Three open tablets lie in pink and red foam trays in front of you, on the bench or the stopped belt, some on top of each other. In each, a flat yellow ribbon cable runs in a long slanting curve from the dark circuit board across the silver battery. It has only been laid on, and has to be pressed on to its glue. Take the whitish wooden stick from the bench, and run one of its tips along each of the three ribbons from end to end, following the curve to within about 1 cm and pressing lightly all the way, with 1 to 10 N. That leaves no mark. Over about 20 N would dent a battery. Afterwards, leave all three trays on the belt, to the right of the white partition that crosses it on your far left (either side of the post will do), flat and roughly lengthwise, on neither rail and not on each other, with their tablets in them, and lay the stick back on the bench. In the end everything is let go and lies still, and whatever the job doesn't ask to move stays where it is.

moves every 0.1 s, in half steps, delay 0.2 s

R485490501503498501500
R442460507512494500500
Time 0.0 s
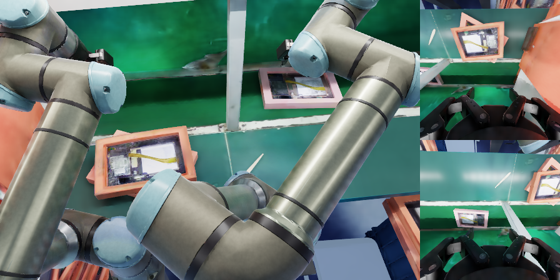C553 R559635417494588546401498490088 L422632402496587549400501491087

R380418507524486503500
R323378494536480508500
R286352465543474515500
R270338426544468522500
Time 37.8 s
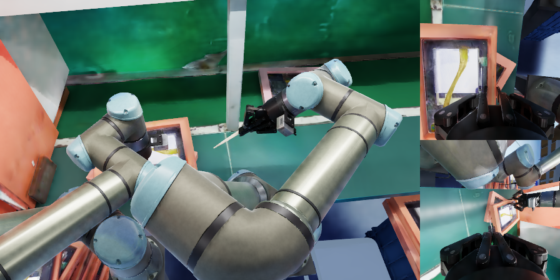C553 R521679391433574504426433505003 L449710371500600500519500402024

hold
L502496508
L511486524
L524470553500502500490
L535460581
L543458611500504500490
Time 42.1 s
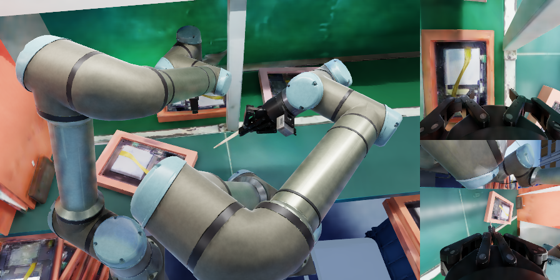C553 R521679391433574504426433505003 L481717452504600500509500400087

L394430474500512475500
L395430476502514474500
L395430476502514474500
L395428476501514472500
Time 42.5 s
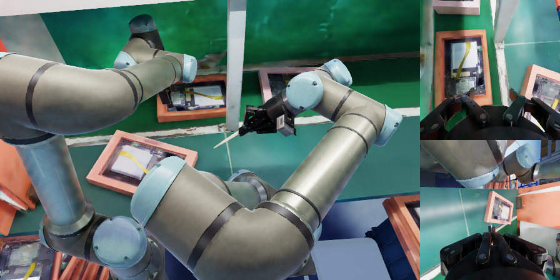C553 R521679391433574504426433505003 L462704448521598499500499400087

L435454486499508482500
L474480494501504493500
hold
hold
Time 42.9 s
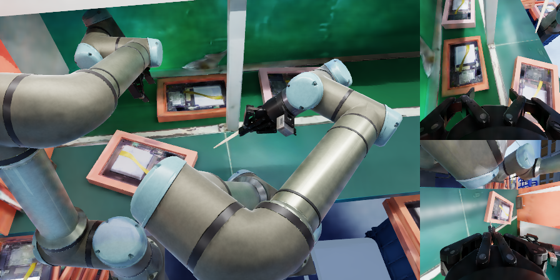C553 R521679391433574504426433505003 L446694444534594497493500400087

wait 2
R501502502
R500504504
R500510509498500496498
R499516514496502493498
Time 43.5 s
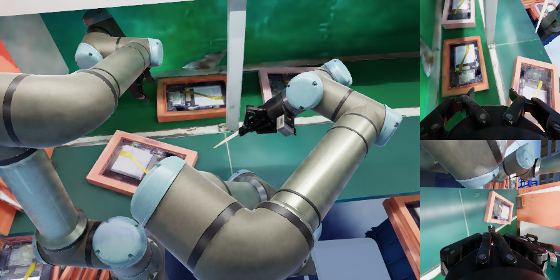C553 R522679391434575504426433505003 L446694444534594497493500400087

R496522523494502489498
R493526529493502488498
R489530534495502487498
R484532536494504485498
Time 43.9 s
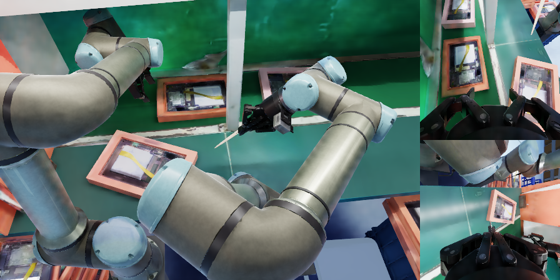C553 R521683395438578503422438508003 L446694444534594497493500400087

R476534543497506486498
R466534546497506486498
R456534549499508487498
R445534549501508486498
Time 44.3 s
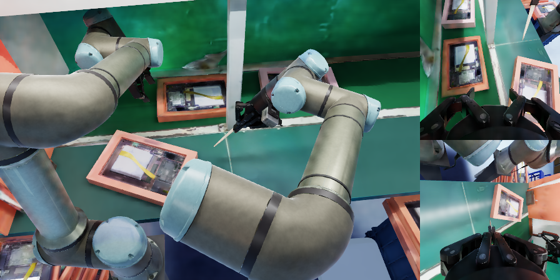C553 R518688402445583503417445511003 L446694444534594497493500400087

R434534550504510486498
R420532546506510490498
R410528543506512494498
R397524534507512496498
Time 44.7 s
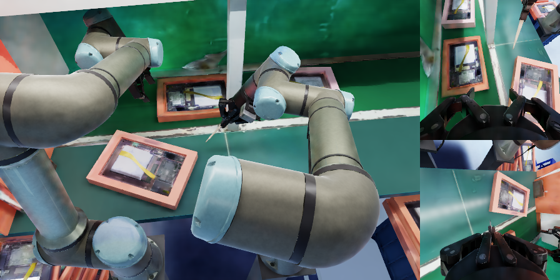C553 R507694411453588507413452515003 L446694444534594497493500400087

R389522527509514500498
R381520515509514504498
R377516504508514507498
R374512492508512510498
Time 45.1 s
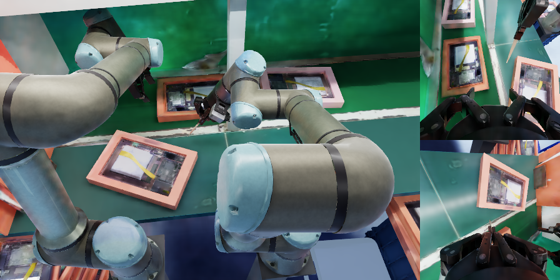C553 R488698417455588516414453519003 L446694444534594497493500400087

R375508480507510512498
R377506472507510517498
R381504463505510518498
R391502455503508519498
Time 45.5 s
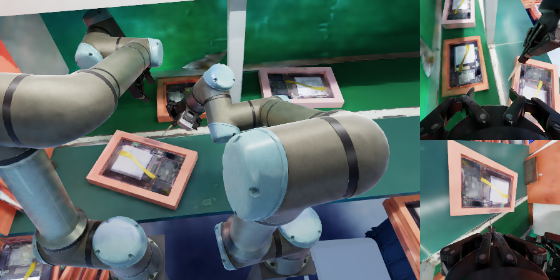C553 R465700416451584524419446523003 L446694444534594497493500400087

R400500450502506517498
R412498448501506518498
R422498449500506516498
R435498453499504514498
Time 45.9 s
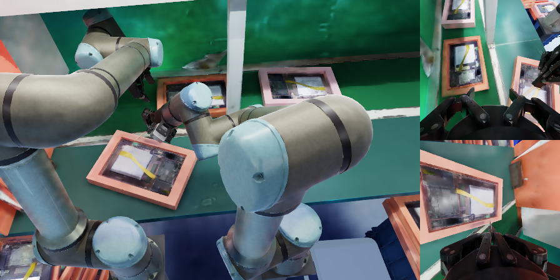C553 R445700408443577529427436525003 L446694444534594497493500400087

R449498462500502512498
R466498471498502508498
R480500481
R491500491
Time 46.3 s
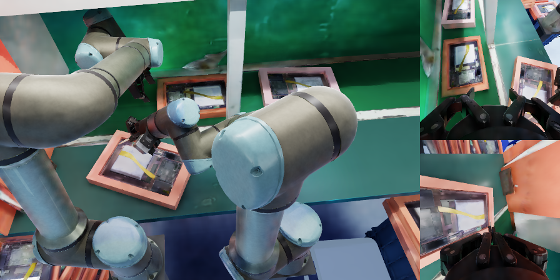C553 R434699400437572530434430527003 L446694444534594497493500400087

hold
hold
hold
hold
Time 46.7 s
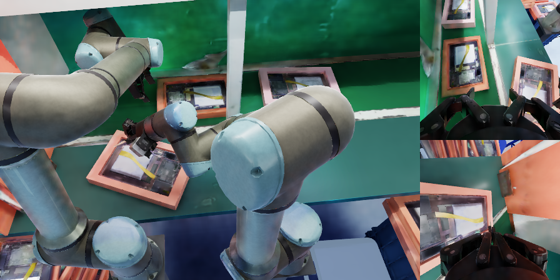C553 R432699398436571529435430528003 L446694444534594497493500400087

R500512500
R502524499
R505534497
R506534499
R504526500
R514520497
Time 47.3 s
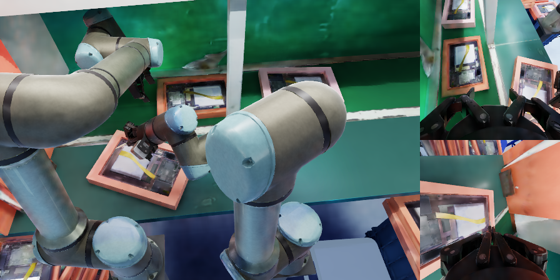C553 R432703398436571530435430528003 L446694444534594497493500400087

R523514492
R531516490
R528514489
R523512492
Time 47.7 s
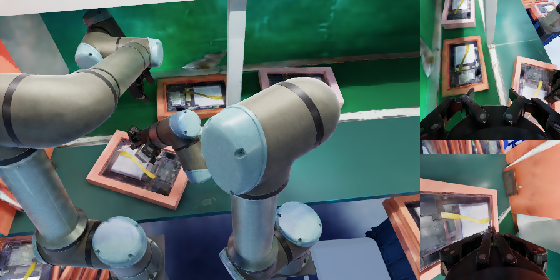C553 R436707397436571529435430528003 L446694444534594497493500400087

R523506487500506500497
R525502484500510500496
R521502484500510500496
R518500483499512498496
